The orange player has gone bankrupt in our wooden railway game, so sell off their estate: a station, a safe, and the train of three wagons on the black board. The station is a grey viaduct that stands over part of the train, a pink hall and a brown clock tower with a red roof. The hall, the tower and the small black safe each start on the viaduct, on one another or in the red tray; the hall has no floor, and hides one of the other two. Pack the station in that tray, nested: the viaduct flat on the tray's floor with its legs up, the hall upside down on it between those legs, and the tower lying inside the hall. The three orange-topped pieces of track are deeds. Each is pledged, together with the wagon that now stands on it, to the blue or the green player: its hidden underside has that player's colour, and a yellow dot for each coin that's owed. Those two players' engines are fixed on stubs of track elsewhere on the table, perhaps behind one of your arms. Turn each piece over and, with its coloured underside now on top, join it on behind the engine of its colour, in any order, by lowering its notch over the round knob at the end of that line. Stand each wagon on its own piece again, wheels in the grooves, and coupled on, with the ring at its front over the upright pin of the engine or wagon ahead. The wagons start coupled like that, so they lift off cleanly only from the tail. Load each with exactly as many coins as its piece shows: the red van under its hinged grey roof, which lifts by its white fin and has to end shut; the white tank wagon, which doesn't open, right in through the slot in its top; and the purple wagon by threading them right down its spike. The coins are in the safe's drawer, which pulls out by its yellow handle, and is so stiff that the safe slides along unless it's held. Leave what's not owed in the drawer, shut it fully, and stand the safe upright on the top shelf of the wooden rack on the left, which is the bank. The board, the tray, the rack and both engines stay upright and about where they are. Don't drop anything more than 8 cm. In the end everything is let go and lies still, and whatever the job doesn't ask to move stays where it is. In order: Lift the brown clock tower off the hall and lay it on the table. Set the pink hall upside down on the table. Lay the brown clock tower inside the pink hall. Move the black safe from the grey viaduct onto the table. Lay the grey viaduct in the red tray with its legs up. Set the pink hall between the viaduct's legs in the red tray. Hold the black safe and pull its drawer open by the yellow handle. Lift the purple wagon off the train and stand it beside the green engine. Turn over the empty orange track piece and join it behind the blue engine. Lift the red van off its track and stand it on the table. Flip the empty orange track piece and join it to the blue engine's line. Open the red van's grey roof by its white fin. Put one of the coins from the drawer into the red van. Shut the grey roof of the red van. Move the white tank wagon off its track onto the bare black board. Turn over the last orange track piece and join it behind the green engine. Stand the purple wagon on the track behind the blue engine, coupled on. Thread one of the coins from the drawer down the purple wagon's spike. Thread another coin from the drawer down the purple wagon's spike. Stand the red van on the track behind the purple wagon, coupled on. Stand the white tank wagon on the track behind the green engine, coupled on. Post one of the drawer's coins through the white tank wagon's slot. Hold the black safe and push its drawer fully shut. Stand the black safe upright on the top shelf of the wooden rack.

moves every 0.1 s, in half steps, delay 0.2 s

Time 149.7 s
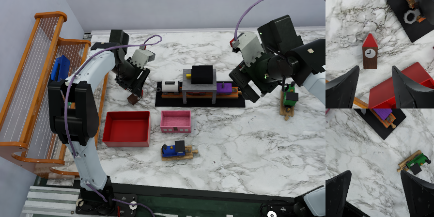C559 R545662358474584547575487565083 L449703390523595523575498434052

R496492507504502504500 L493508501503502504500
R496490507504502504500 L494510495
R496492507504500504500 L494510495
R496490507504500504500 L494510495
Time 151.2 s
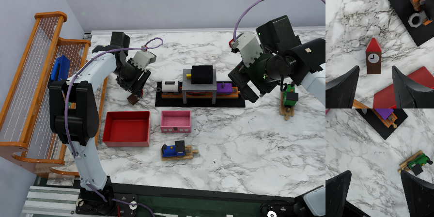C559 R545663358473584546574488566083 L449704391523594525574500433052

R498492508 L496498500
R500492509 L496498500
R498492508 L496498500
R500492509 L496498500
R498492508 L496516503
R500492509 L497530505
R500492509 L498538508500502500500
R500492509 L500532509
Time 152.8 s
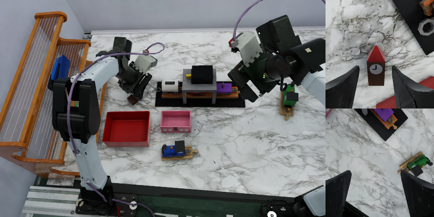C559 R544662359472584547574488566083 L448712392522594526573502432052

R498494504 L507514499
R498494504 L505512498
R500494504 L504512497
R500494504 L505512498
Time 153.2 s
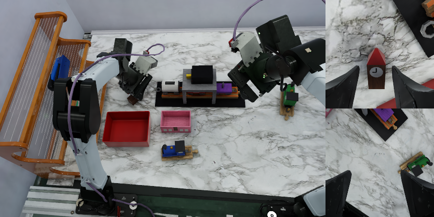C559 R544662359472584547574488566083 L448713393522594526573502432052

R501494503 L505512498
R499494502 L505512498
R499494502 L505512498
R499494502 L505512498
R501494503 L505510498
R501494503 L504504500
R499494502 L504498500
R499494502 L505494503
R499494502 L505494503
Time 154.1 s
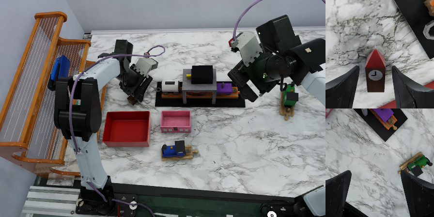C559 R544662359472584547574488566083 L448715392522594525573501432052

R501494503 L506494501
R499494502 L504494500
R499494502 L505494503
R499496502 L506494501
R501494503 L505494503
R501494503 L504494502
R499496502 L505494503501498498460
R499496502 L504494500501500498460
R499496502 L505494503501500498460
R500496500 L504494502501498498474
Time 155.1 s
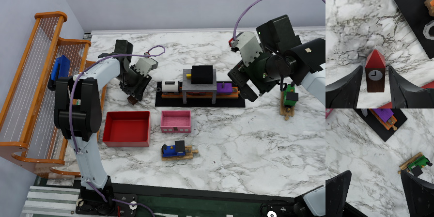C559 R544662359472584547574488566083 L448715392522594525573501432027

R500496500 L504494502501498498474
R500496500 L504494502501500498474
L503466504504498502490
R500496500 L502440505505496503490
R500496500 L500414504505496503490
R500496500 L500392504505496503490
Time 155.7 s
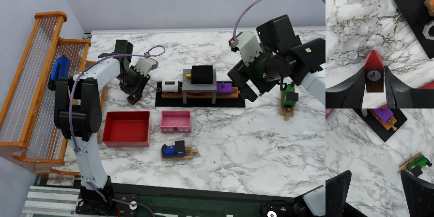C559 R544662359472583547574488566083 L449714392521595524573501432028

R502496501 L539374480506520496490
R502496501 L579364450506542492490
L622378409506568487490
L645396381505586482490
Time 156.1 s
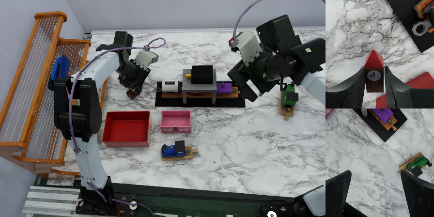C559 R544662359472583547574488566083 L452703392522595524570502429028

R500496500 L649424364506596479490
L642448356507600477490
L621484353507596477490
L607506359508590475490
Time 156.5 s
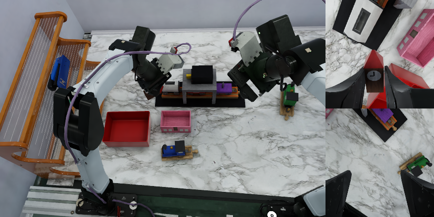C559 R544662359472583547574488566083 L476691375538592514533501405028

L568534404505562480490
L540548455506538483490
L522530496507518486490
L513512509506508487490
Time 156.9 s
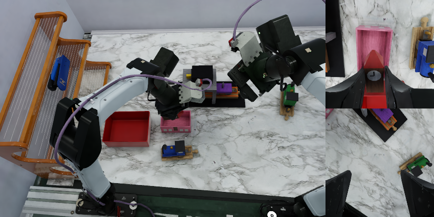C559 R544662359472583547574488566083 L488698355545589496496498400028

L510494512505504489490
L503494508504500493490
L499494502
L499496502
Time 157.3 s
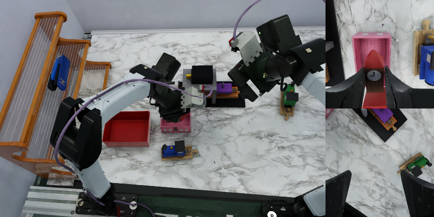C559 R544662359472583548574488566083 L489699357547588498494501400028

L498496499
L498496499
L496496498
L496496498
L496496498
L496496498
L496496498
L496496498
L501494498
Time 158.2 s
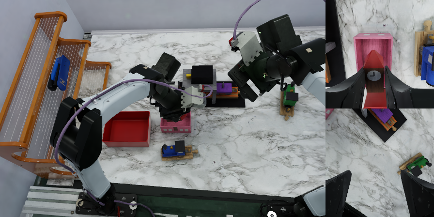C559 R544662359472583548574488566083 L489700357547588499495501400028

L503492499
L504490497
L504490497
L501512503
L499528506503500499490
L496540509
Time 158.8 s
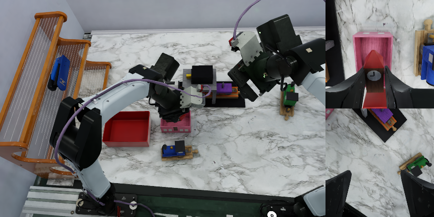C559 R544662359472583548574488566083 L489700357548588498495501400028

L497532510
L501532512
L503532508
L504532506
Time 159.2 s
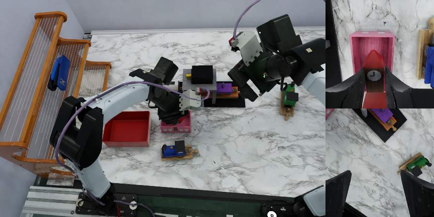C559 R544662359472583548574488566083 L488705357548588499496501400028

L502532505
L502528505
L503526504
L501524503
